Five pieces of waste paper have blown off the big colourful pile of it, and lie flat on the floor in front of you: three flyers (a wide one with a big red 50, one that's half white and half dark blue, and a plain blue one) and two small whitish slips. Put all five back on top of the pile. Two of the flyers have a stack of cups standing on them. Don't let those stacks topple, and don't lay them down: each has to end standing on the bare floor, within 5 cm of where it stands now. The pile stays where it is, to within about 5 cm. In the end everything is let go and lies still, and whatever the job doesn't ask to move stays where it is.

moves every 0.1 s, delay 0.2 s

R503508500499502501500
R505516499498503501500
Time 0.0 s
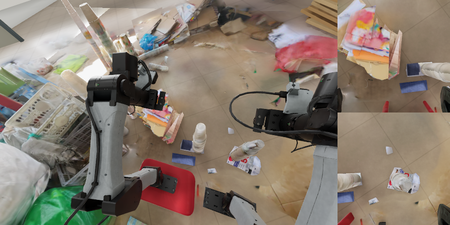C560 R564607289512589544596502471098 L464605322513588546595501470098

R509528499496506502500
R512533496495509503500
R514536494495511503500
R514536494495511503500
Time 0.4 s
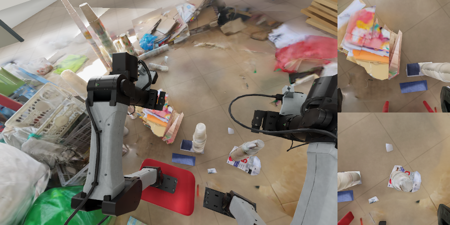C560 R565614290510591541595503470098 L464605322513588546595501470098

R514537493495512502494
R514536494495512502494
R514534493495512502500
R513532494495511501500
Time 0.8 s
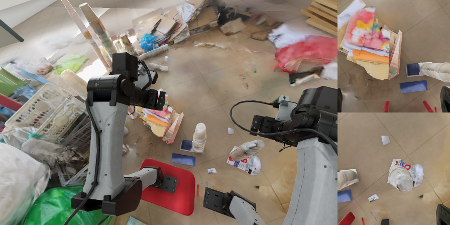C560 R569626290510593535592504462094 L464605322513588546595501470098

R512532494495510501500
R510529495495510501500
R509525494495509501500
R509520495496508501500
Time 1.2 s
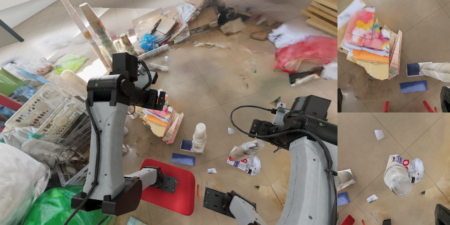C560 R571636289511594531589504455093 L464605322513588546595501470098

R508517495497507501500
R507514496497506500500
R506512496497506500500
R505511497498506500500
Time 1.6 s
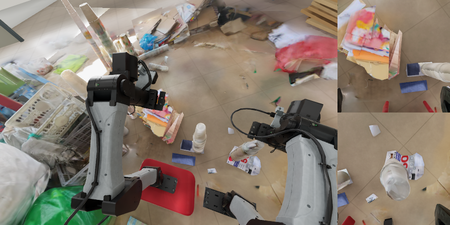C560 R573643288511596527586504450093 L464605322513588546595501470098

R505511497498505500500
R505512496498505500500
R505512496497505500500
R505509496498505500500
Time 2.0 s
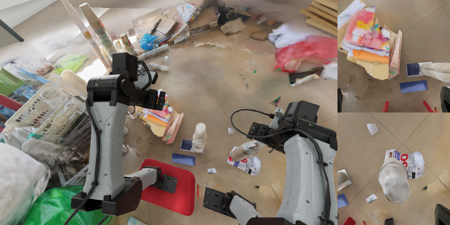C560 R574645288511596525585504448093 L464605322513588546595501470098

R505506497498504500500
R504503497499503499500
R504503497499503499500
R504503497499503499500
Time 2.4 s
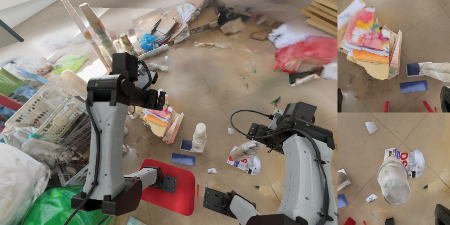C560 R574647288511596524584504447093 L464605322513588546595501470098

R504502497499503499500
R504502498
R503501498
R501501499
hold
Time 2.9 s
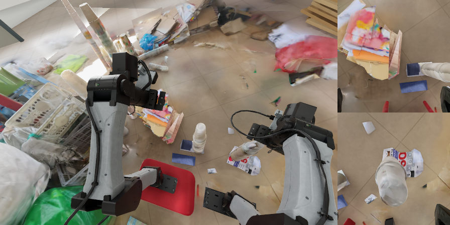C560 R575648287512597523584503445093 L464605322513588546595501470098

hold
hold
R500507499 L505505495499502501495
R501514499 L510510490499503502495
R500523497 L517516483499506504491
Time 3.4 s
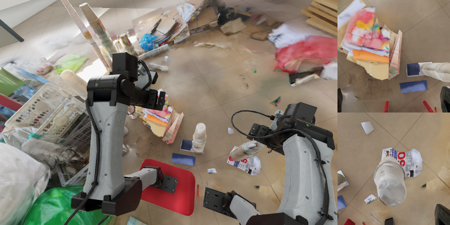C560 R575648287512597523583503444093 L464605322513588546595501470098

R500529497 L520516479500507505493
R499532497 L520516477501507506489
R499533498 L518517478501506506492
R499530498 L518519478501506506490
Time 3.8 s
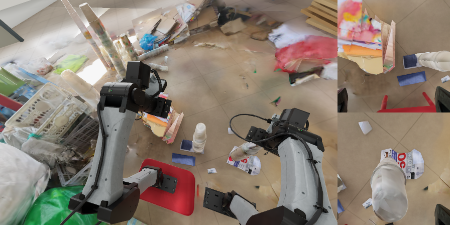C560 R576655287513596524582503444093 L469612317514591540593502462087

R498526498 L517520479501505505493
R498519498 L517520479501505505489
R499514499 L517520480500505505492
R499508500500499501479 L518520480500506505490
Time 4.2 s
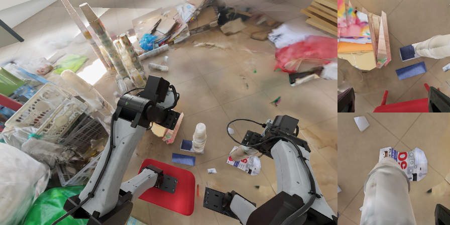C560 R575667286513597523582503443093 L478621307512593535587508451071

R499503500500499501479 L518520481501506504493
R499500501500499501479 L518520481501506504492
R499500501500498500488 L517520480501505503495
R499500501500498500488 L517521481501505503500
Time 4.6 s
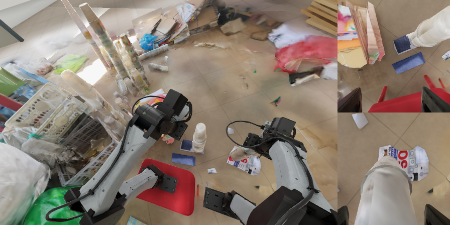C560 R575670286512597522582503443069 L485630299510595531580511441058

R499499501500498500493 L518522481501505503500
R499500501500499500491 L518522482501505503500
R500500501500499500494 L518522482501505503500
R500500501500499500491 L518524482500505503500
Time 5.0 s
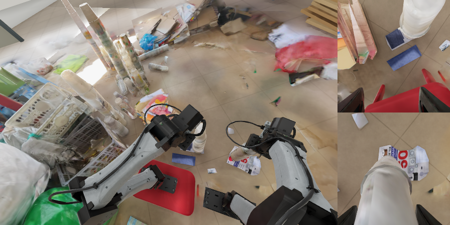C560 R575670286512597522582503443053 L492638292508596528573514433055

R500500501500499500492 L519526482500506504500
R500500501501499500480 L519527483499506504500
R500500501501499500481 L519527483499505504500
R500495501500499500482 L518528483499505503500
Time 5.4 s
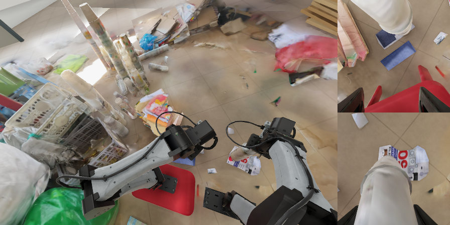C560 R575670286512597522582502443049 L498647284507596526565515426055

R500490501500500500482 L518529483499505503500
R501484500501500500482 L517529484498505504500
R502479500 L518530485498506504500
R507478495503500499490 L518532485497506503500
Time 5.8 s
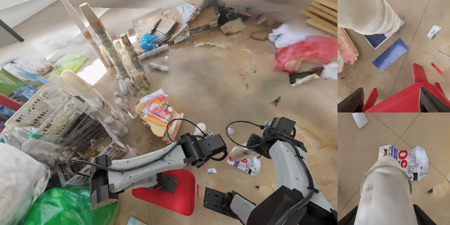C560 R575670286512597521583502444048 L505657278505597523558516420055

R513477490504500497490 L517533485496506503500
R516478483506500496490 L516533485495506503500
R517481477506499496490 L517534485494507503500
R514486471505498498490 L517535485494507503500
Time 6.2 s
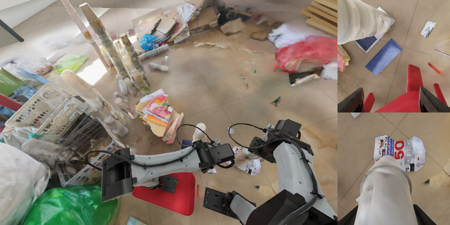C560 R576668280510598517582502442048 L511668274503598520552516416055

R510493466503497500490 L516536486493508503500
R508494467503496500490 L515537487493509503500
R509493468503495499490 L514537488493510503500
R509492469503494498490 L513537489493511503500
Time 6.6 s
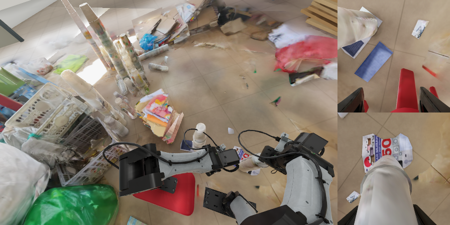C560 R582665269512597519580502440048 L517680271501599515547512412055

R509493469503494498490 L513538490492511503500
R509494469503494498490 L512538491492511503500
R509494470504494498490 L513538492493511502500
R509494470504494498490 L515537493493512501500
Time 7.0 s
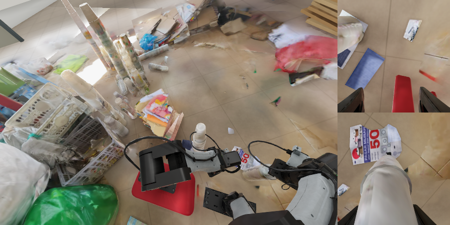C560 R587665256512597519580502440048 L521693269499600509539509408055

R509494470504494498490 L517536495494512500500
R510494472503494498490 L519535496494512499500
R512493473503494498490 L521534496495512498500
R513493477503494498490 L519531497496511498500
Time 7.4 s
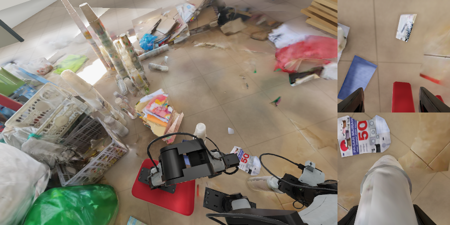C560 R590665243512597520579503439048 L522707267495600503529504404055

R515490480504494497490 L516529497497510498500
R517488482504495496490 L515526497498510498500
R516488484504495495490 L514524497498509498500
R515488487503496495490 L513521497498508498500
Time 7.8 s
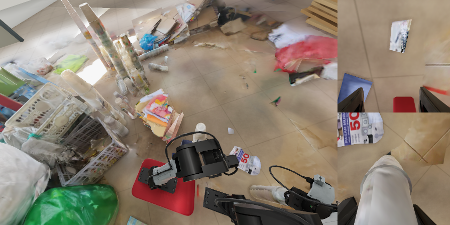C560 R592666233509598520580505441048 L525718266495600500520501402055

R513488491503496496490 L513517497498508498500
R512489493503497496490 L513513497499507498500
R511489495503498496490 L513510497499506498500
R511489496503499496490 L513509497499505498500
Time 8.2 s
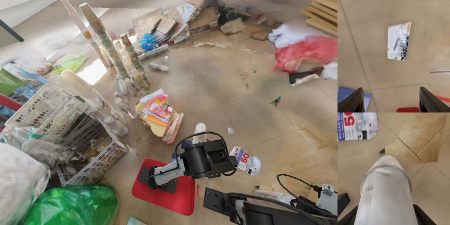C560 R595666228509597521582504442048 L525725266494600500514501401055

R511489497503499496490 L512508497499505497500
R511489496503499497490 L512508497499505497500
R510490496503499497490 L511508497499504498500
R510490496503499496490 L510509496499504498500
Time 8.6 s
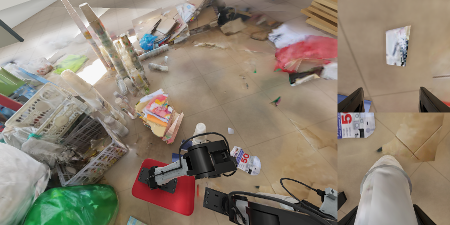C560 R596666225510597521582504443048 L526728266494600500511500401055

R509489499503500496490 L511506497499504498500
R509489501503500496490 L511503497499503498500
R509489503503500496490 L511502498499503497500
R509489503503500497490 L510501498499502498500
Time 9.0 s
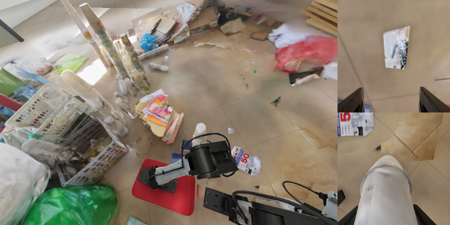C560 R596666223509597521583504444048 L526730266493600500509500400055

R509490503503500497490 L509501497499502498500
R509490503503500497490 L509501497499502498500
R507492502502500497490 L507501497
R503495502 L504501498
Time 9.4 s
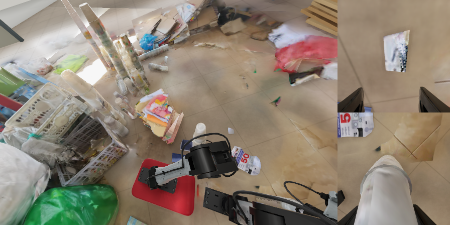C560 R597665223510597522583504444048 L527730266494600500508500400055

R501497501 L503501499
R500498500
hold
hold
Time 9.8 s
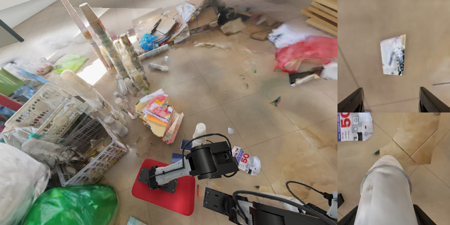C560 R598664224511596524583504444048 L528731265495600499507499400055

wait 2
L502506500
L504512500
L505520500500501500500
L505524500
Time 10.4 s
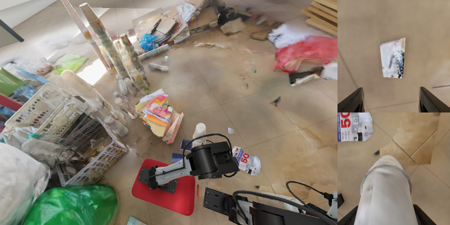C560 R598664224512596524583504444048 L530732265496600499507499400055

L503522500
L501518500
L500513500
L500511500
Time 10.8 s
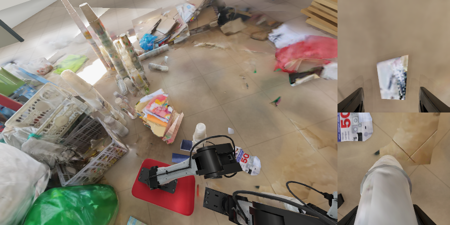C560 R598664224512596524583504444048 L531740265496600499506499400055

L499511500
L499511500
L498508500
L498508500
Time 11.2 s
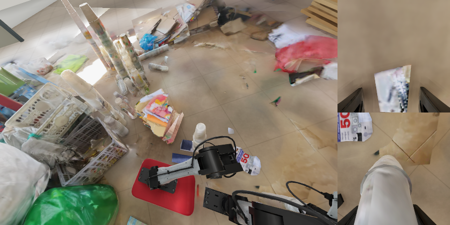C560 R598664224512596524583503444048 L532743265496600499506499400055

L498508500
L498509500
L498508500500500501460
L498508500500500501460
L496505499500500501477
L495505499500500501483
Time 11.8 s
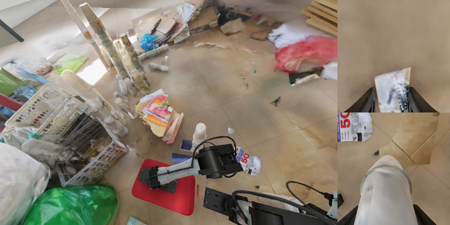C560 R598663224512596524583503444048 L532743265497600499506500400031

L495505499500500501483
L495505499500500501483
L495499499
L495492499
L495480499
L496468499
L500448501
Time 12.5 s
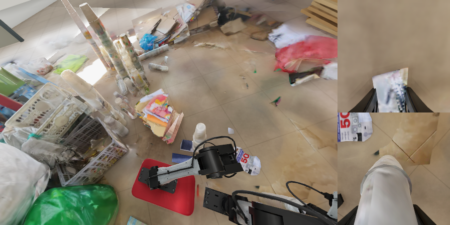C560 R598663224512596524583503444048 L532743265496600499506499400029

L508433504502501497490
L512425509505502495490
L510425512507502494490
L506428517509502495490
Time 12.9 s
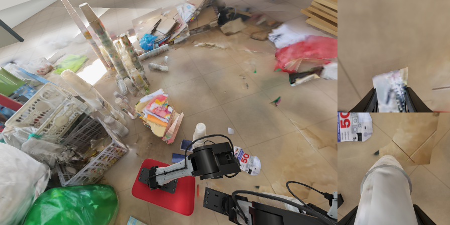C560 R598663224512596524583503444048 L530732265493600499505499400029

L502431522511501497490
L502439524511501497490
L505445526510500496490
L508456524509499495490
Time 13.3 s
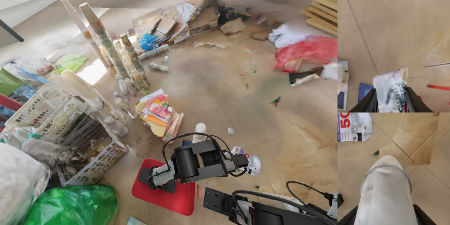C560 R598663224512596524583503444048 L533708267496600504502504400029

L508462523508499495490
L505473517506499496490
L504480514505499497490
L504483512504498497490
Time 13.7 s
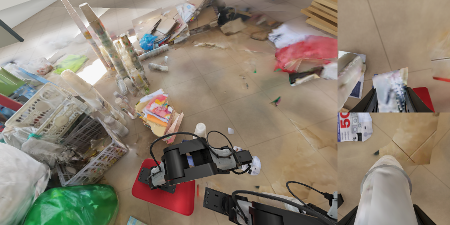C560 R598663224512596524583503444048 L534699271497600509501509400029

L504484511504498497490
L503484511504498497490
L503484511504498497490
L504486509503498497490
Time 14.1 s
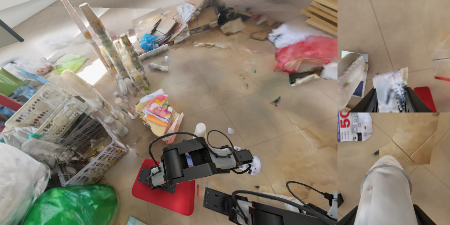C560 R598664224512596524583503444048 L534697272498599510501510401029

L503491506502499498490
L501496502
hold
hold
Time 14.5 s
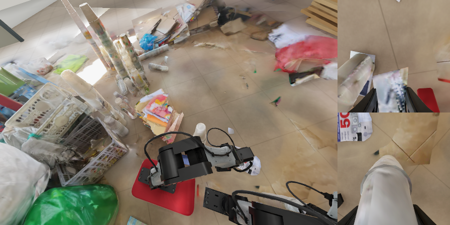C560 R598664224512596524583503444048 L535694274500599513502513401029

hold
L501492504501500499490
L502483508502500499490
L506466519504499498490
L510454528506498497490
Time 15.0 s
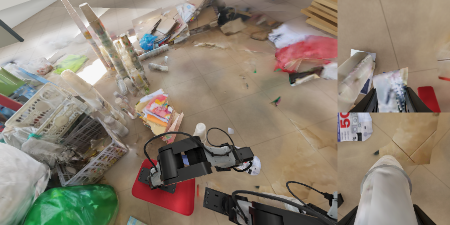C560 R598664224512596524583503444048 L534693275499599514503514401029

L512447537507496497490
L512446542506495497490
L510453546505494499490
L508459547503493499490
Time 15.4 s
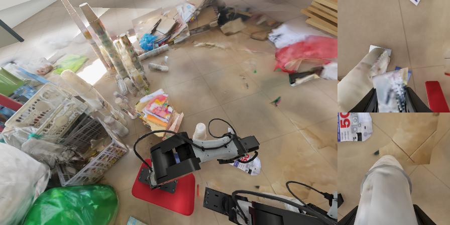C560 R598664224512596524583503444048 L536677284499598518507518402029

L505471543501493500490
L502484538499494502490
L497496534497493504490
L494500533496493504490
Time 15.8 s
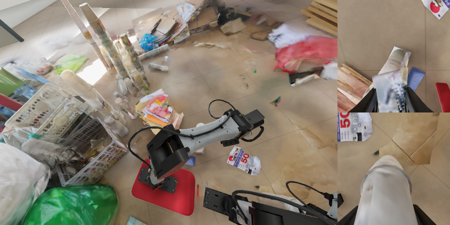C560 R598664224512596524583503444048 L539659300501597522518522404029

L491501534495492503490
L489501534494492502490
L485505531493492501490
L483507529492492500490
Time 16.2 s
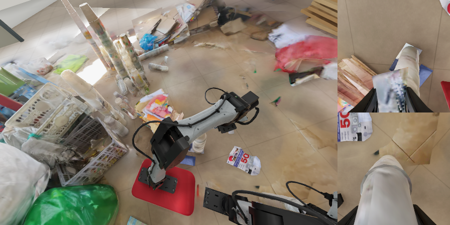C560 R598664224512596524583503444048 L535653313497598521528521406029

L480509526492492500490
L479510525492492500490
L476513522491492500490
L475514521491493500490
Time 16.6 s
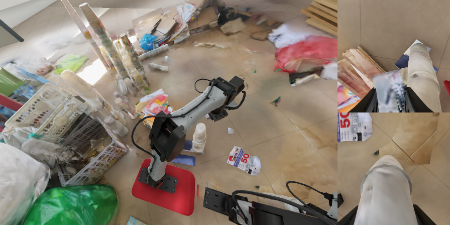C560 R598664224512596524583503444048 L528650323496598519538519409029

L473516520491493500490
L472517518491493500490
L471518517492494500490
L470519516492494499490
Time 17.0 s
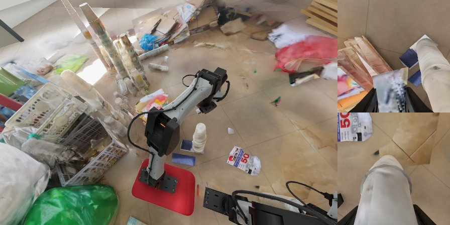C560 R598664224512596524583503444048 L516649333494599513550515414029

L469520513492494499490
L467522510491494500490
L466524508491495500490
L466525507491495499490
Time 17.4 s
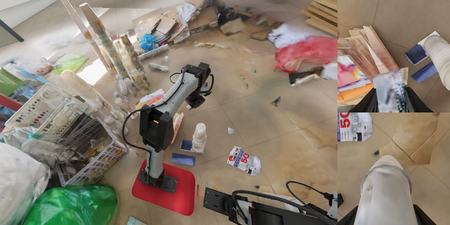C560 R598664224512596524583503444048 L504650340494599510558512420029

L465526506491495499490
L466525506492494499490
L467526505493495498490
L467527505493495498490
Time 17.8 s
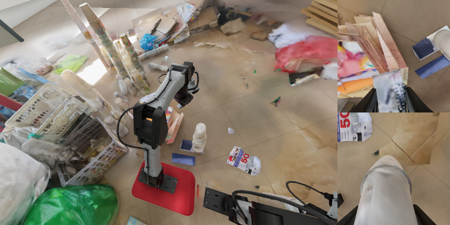C560 R598664224512596524583503444048 L490652345493600506566509425029

L467528504493495498490
L467528505494494498490
L468531504493494497490
L468533502492494497490
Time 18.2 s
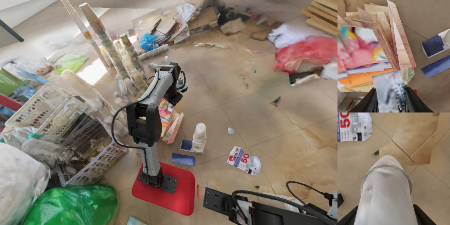C560 R598663224512596524583503444048 L477655349493600505572508431029

L469537502492494497490
L470542501492494497490
L473546500491494497490
L474547499491494496490
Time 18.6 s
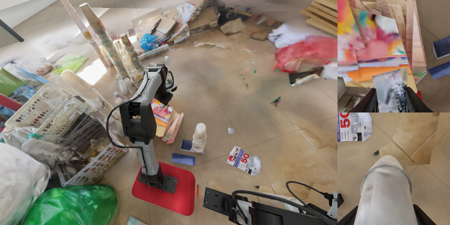C560 R598663224512596524583503444048 L464658353494600505579508439029

L480549497491494496490
L485549495492494495490
L493550493492495495490
L498549491492496495490
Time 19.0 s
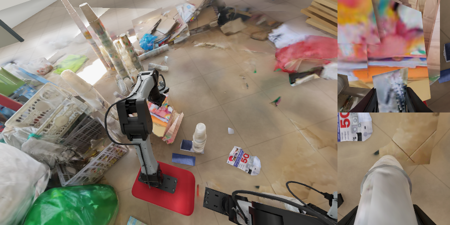C560 R598663224512596524583503444048 L454665356494600503584506445029

L501546490492497495490
L502542489492497496490
L502538489492497496490
L503535489492497496490
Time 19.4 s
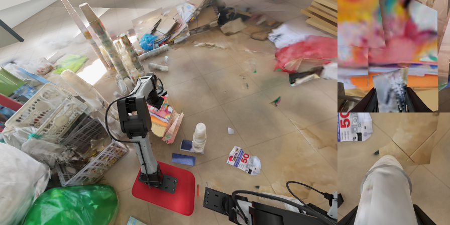C560 R598663224512596524583503444048 L450675357496600502586505449029

L504534489493498496490
L504533489493498496490
L505533488493499496490
L505534487493499496490
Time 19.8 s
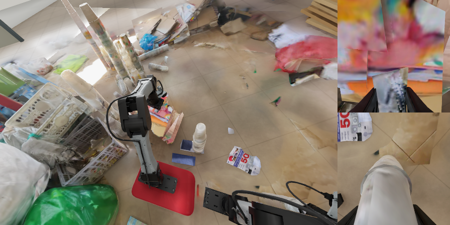C560 R598663224512596524583503444047 L450678357496600502587504450029

L505533487493499496490
L505530487492499497490
L505527487492499497490
L505525488493499497490
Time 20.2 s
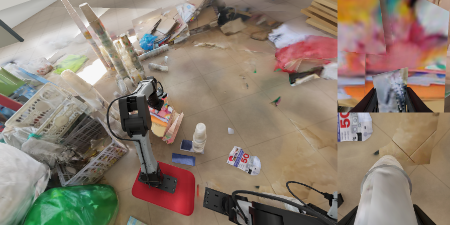C560 R598663224512596524583503444047 L450681357497600502587504450029

L505523488494499497490
L505523488494499497490
L505523488493499497490
L504519490494499497490
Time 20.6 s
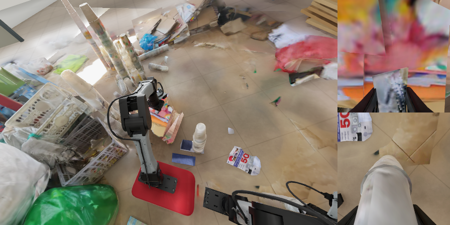C560 R598663224512596524583503444047 L450682357497600501587503451029

L503512494496499498490
L502505497
hold
hold
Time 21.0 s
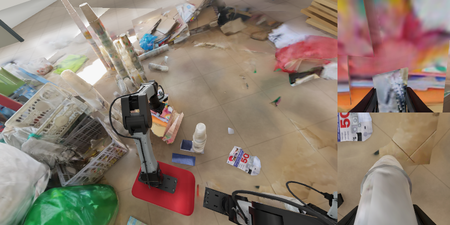C560 R598663224512596524583503444047 L451687354499600496587499451029

hold
hold
L500500500500500500523
L500500500500500500523
